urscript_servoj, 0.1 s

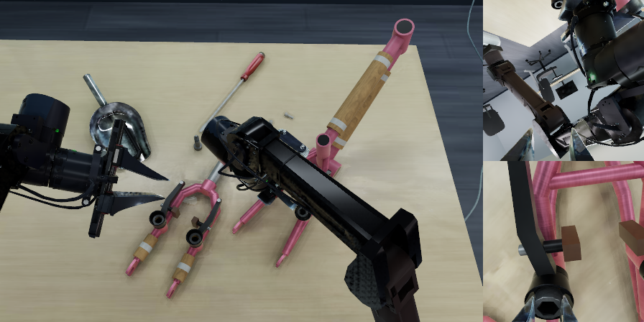R joints 42 123 115 -79 21 88, 361 -61 108, 25 -23 -94, -72 -69 -2, 20. L joints -8 84 87 -77 63 -73, 264 117 295, 1 -90 -43, 85 -22 48, 27. Camera -11 -6 849, 50 0 -86, 0 -100 0
servoj([0.7246, 2.1439, 2.0156, -1.3849, 0.3738, 1.5430]) # right
rq_move(198) # right
servoj([-0.1325, 1.4687, 1.5217, -1.3459, 1.1000, -1.2815]) # left
rq_move(178) # left

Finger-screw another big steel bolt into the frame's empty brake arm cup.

servoj([0.7174, 2.1349, 2.0062, -1.3763, 0.3512, 2.0704]) # right
rq_move(255) # right
rq_move(174) # left
